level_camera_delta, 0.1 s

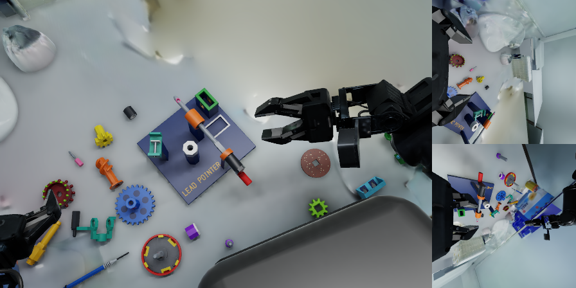R 93 643 206, -92 38 -2, -31 -71 63, 46. L -339 623 73, -9 58 81, 99 1 10, 107. Camera 907, 0 97 25, 100 0 0

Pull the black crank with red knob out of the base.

R490508495510484497499
